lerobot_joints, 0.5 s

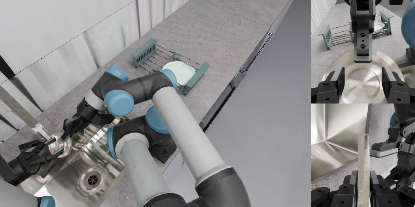R joints -209 -147 151 -73 -36 140, 228 -46 213, 21 81 -55, -12 58 81, 11. L joints -224 -62 154 -254 -138 27, 235 6 205, -6 -98 -21, -97 10 -22, 39. Camera -211 6 856, 35 -45 -82, -79 -61 0
{"right_j1.pos": -209.0, "right_j2.pos": -147.2, "right_j3.pos": 151.0, "right_j4.pos": -73.0, "right_j5.pos": -36.0, "right_j6.pos": 139.9, "right_grip.pos": 13, "left_j1.pos": -223.7, "left_j2.pos": -61.6, "left_j3.pos": 154.0, "left_j4.pos": -254.1, "left_j5.pos": -138.2, "left_j6.pos": 26.7, "left_grip.pos": 46}

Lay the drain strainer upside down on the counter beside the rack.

{"right_j1.pos": -209.0, "right_j2.pos": -147.2, "right_j3.pos": 151.0, "right_j4.pos": -73.1, "right_j5.pos": -36.0, "right_j6.pos": 139.9, "right_grip.pos": 0, "left_j1.pos": -222.3, "left_j2.pos": -63.4, "left_j3.pos": 154.5, "left_j4.pos": -252.4, "left_j5.pos": -139.6, "left_j6.pos": 27.4, "left_grip.pos": 53}
